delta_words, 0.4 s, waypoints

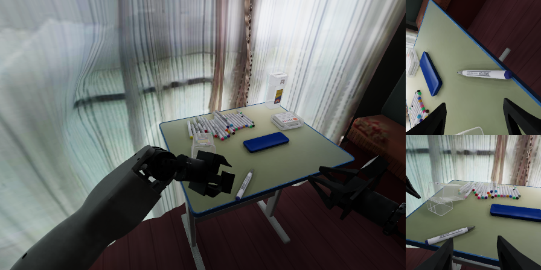R 280 380 333, -57 9 82, 82 0 57, 45. L 57 431 375, 74 59 33, -28 71 -65, 59. Base. Camera 536, -1 60 80, 100 1 0

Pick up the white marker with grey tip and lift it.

R right 0 close 1 L right 8 down 1 away 7 tipaway 2 cw 8 tipleft 14 close 5 B500500500
